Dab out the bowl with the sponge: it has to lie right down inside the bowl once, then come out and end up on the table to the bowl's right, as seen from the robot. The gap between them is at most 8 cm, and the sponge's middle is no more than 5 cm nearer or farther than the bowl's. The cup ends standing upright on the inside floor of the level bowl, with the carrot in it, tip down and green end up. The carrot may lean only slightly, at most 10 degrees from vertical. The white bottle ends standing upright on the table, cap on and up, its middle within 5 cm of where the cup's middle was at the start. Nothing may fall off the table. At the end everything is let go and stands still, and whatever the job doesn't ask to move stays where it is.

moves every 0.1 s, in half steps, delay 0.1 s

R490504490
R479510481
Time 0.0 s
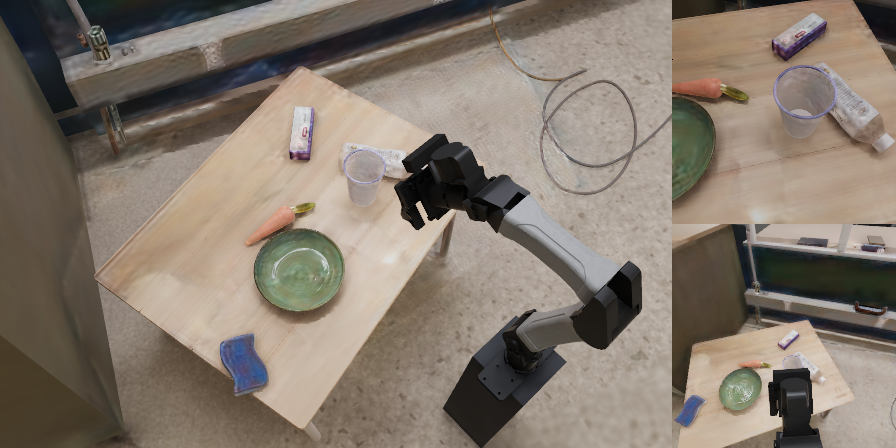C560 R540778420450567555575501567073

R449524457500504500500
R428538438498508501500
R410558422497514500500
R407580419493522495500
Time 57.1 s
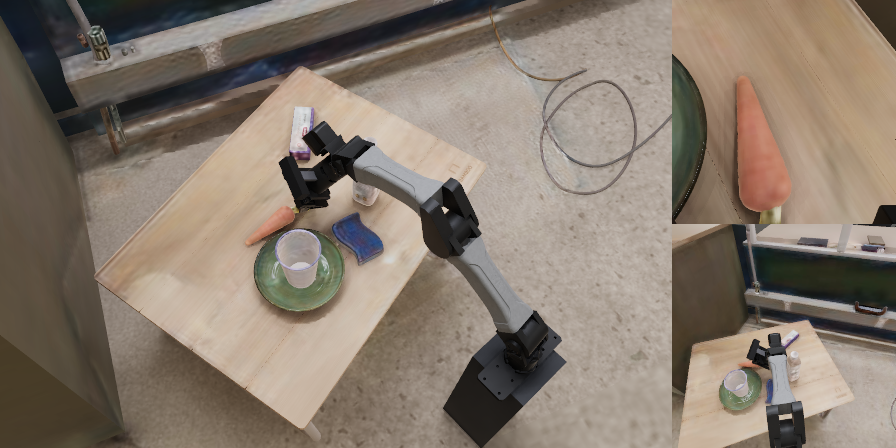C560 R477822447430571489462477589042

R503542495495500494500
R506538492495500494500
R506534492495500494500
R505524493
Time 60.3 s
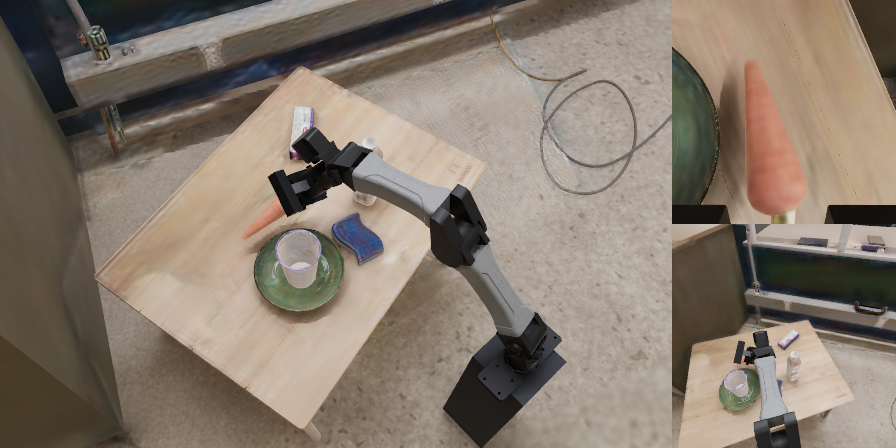C560 R476800441436576512454450573014

R539310453593486475490
R550338438589488466490
R555346429590492462490
R564354414588494456490
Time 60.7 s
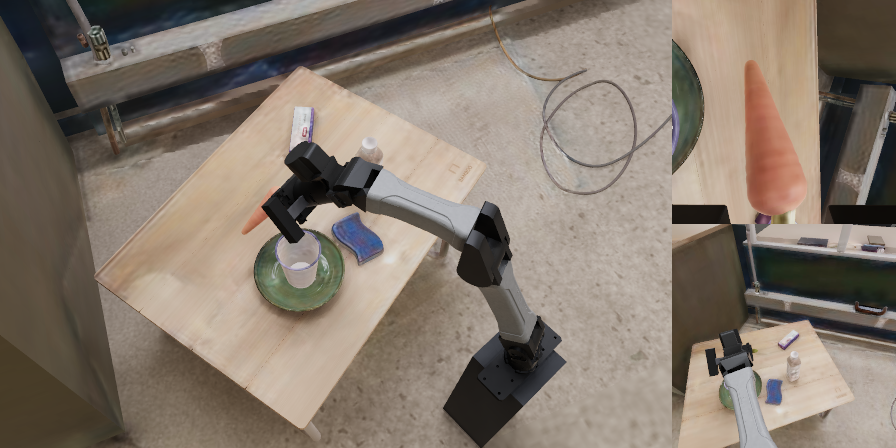C560 R477775430441571539441430540014

R571360400588494453490
R577382392581496451490
R583404390578500446490
R576438416564504452490
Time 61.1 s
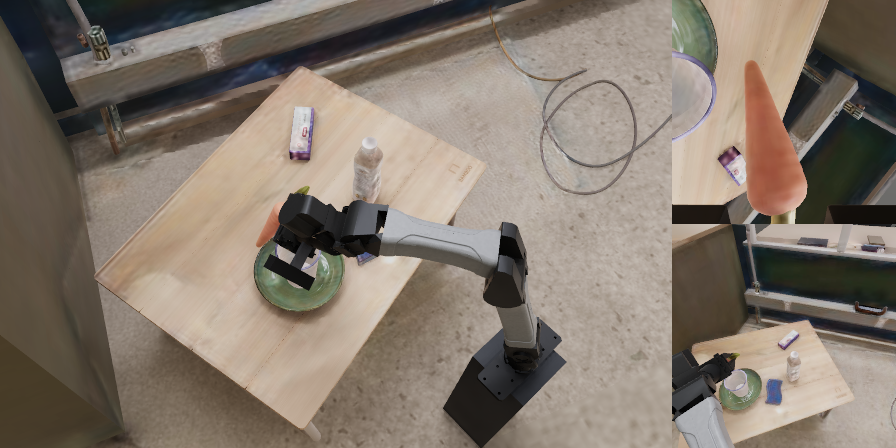C560 R481761409451562561425434506014

R568464444551506458490
R558488483534508472490
R549494509521510485490
R540482517512508495490
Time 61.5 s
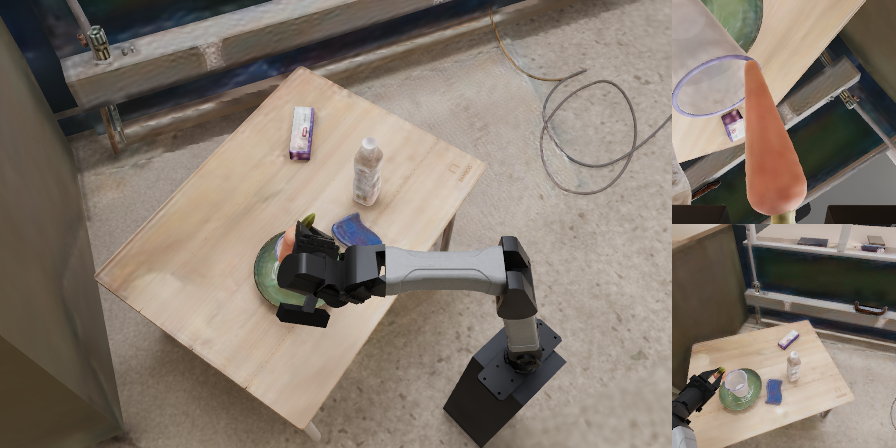C560 R486764399462557573413450494014

R526464512507504505490
R520452509505502509490
R518452509503502510490
R518454509503502510490
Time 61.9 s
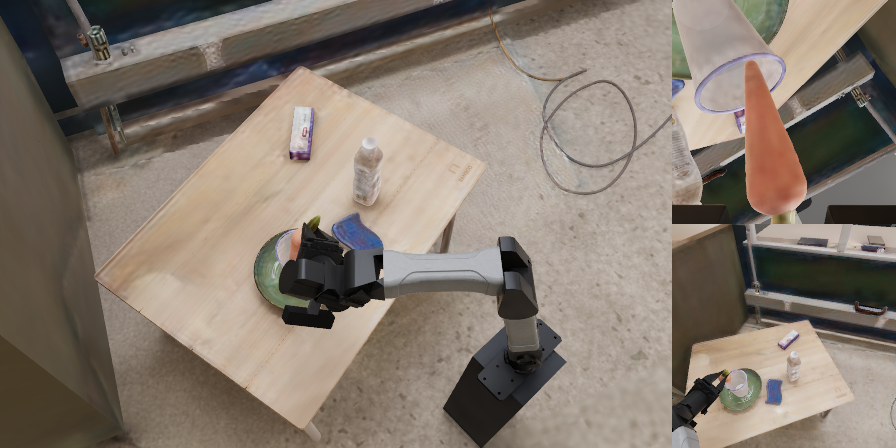C560 R487765400464556574412453494014

R518454509502500509490
R516460507502500509490
R511472507502502506490
R502488506
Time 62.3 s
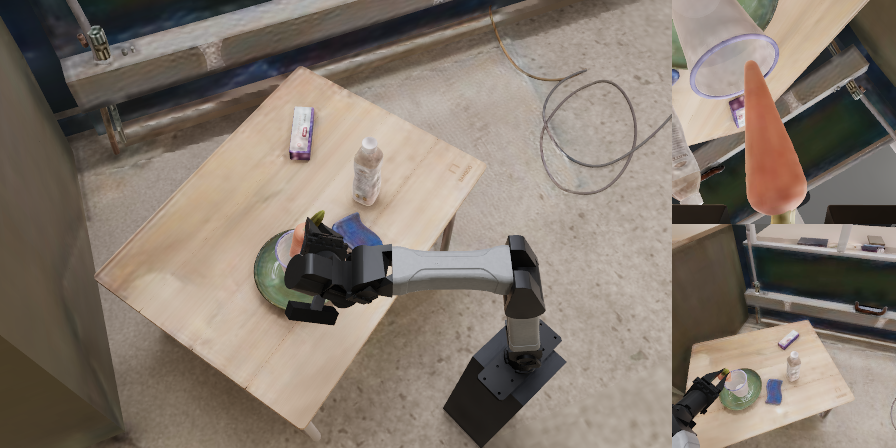C560 R490758401462554575415449493014

R495504504
R493506501
R493506501
R493506501
R494506499
R494506499
R494508499
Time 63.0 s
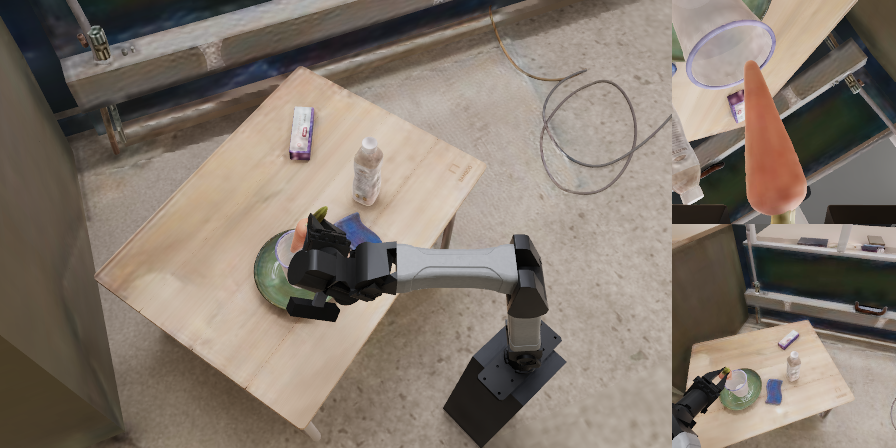C560 R490758401462553576415448494014

R494508499
R497508500
R499506498
hold
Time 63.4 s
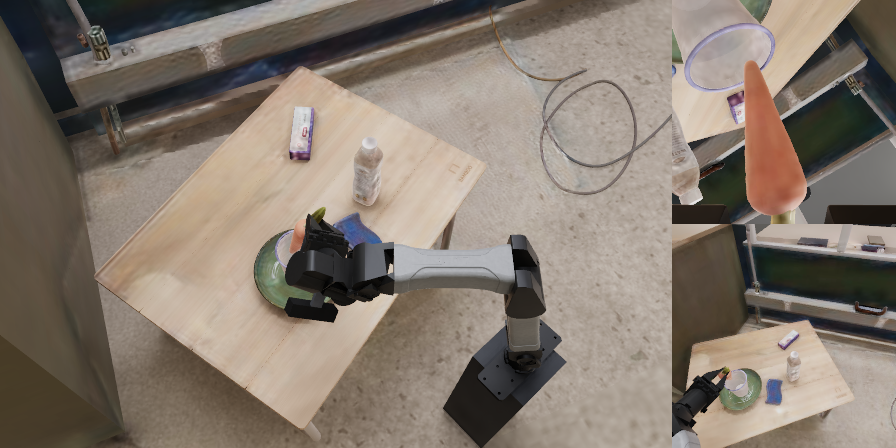C560 R489759401462554576414449494014

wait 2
R497506500499500498490
R496512501499500496490
R490530503501500489490
R487546506502500483490
R484562508502502477490
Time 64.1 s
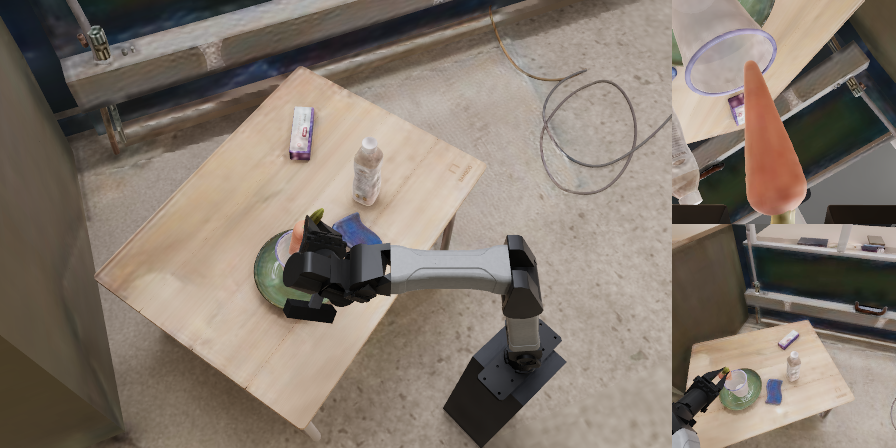C560 R488762401464555576413451494014

R482572510502502475490
R484572508501502476490
R485568507501500476490
R491554505502500480490
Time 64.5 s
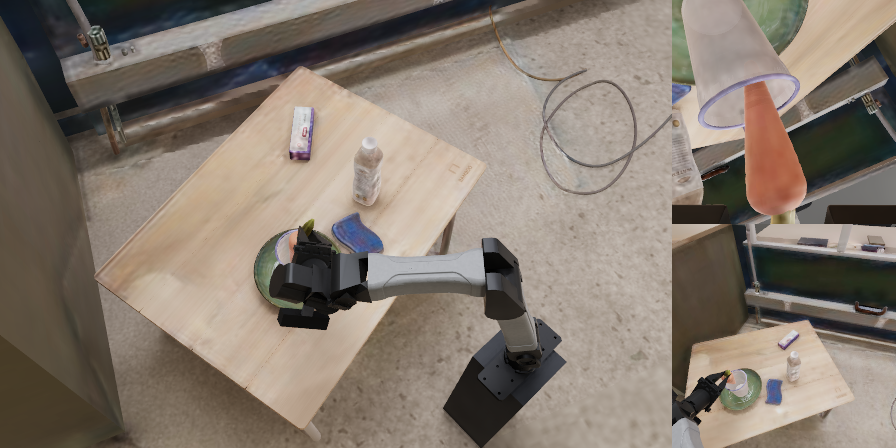C560 R485772402470558576408461494014

R493546504502500483490
R495538504501500486490
R497536503501500486490
R500524503501500489490
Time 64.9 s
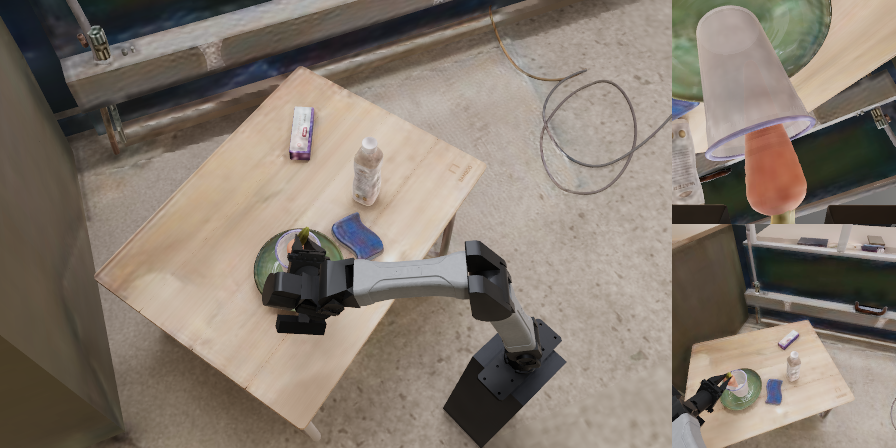C560 R483781402475560576405468494014

R500524503500500490490
R500522503500500490490
R500522503500500490490
R503518503501500492490
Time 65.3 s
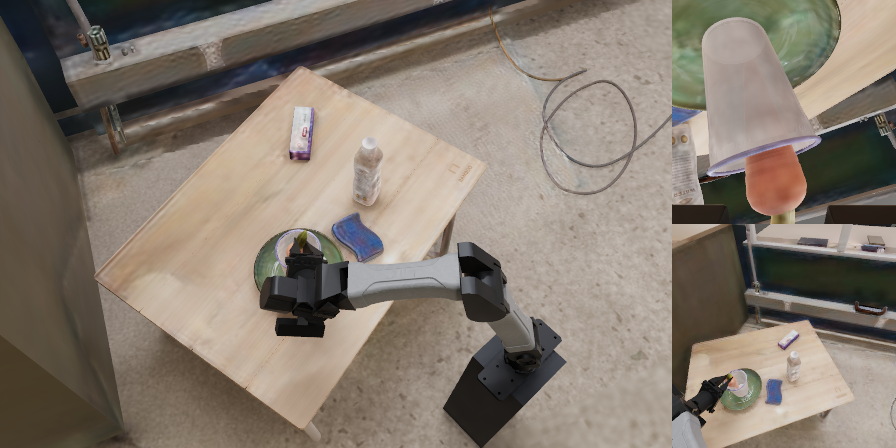C560 R482783402476561576405470494014

R504518502501500492490
R504518502501500492490
R503524503501500489490
R503528503501500489490
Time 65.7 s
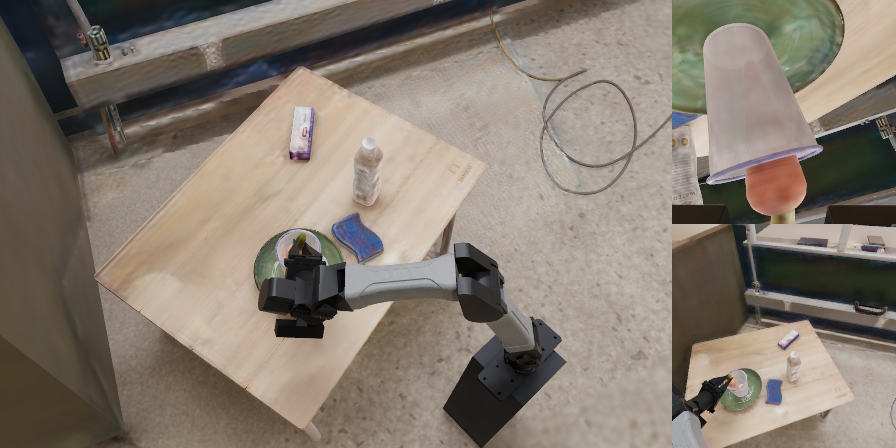C560 R482785402477561576404472494014

R503524503500500490490
R505514503501500492490
R507508502501500494490
R507506502501500494490
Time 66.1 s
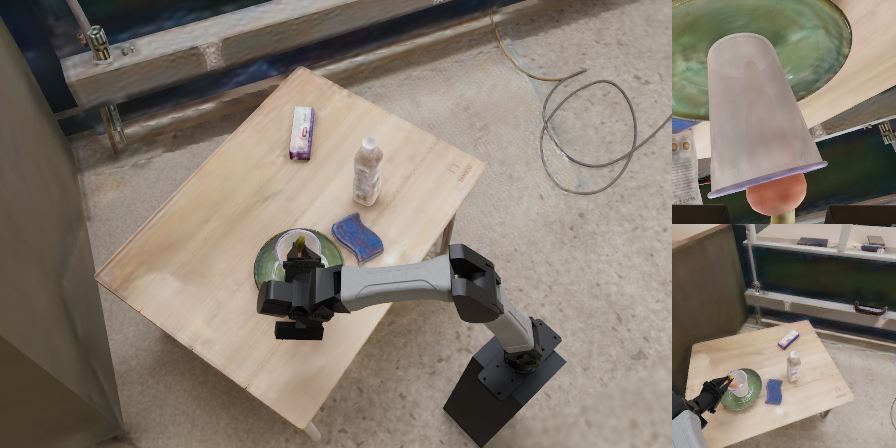C560 R481787402479562576404474494014

R507506502501500494490
R507506502501500494490
R507506502501500494490
R507506502501500494490
R506506501
R503506500
R503506500
R503504500
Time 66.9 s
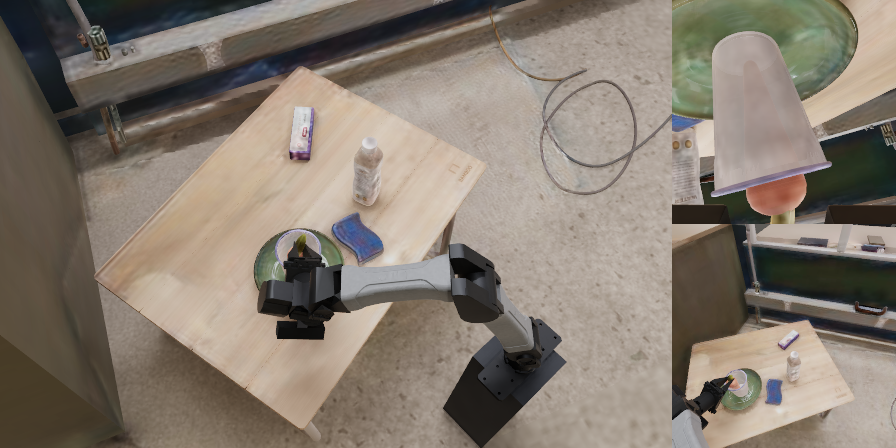C560 R482788403480562576403475494014

R500504500
R500504500
R500504500
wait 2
R500512500500500497490
R497520500499500496490
R497522500
R497520500499500496490
R499514498
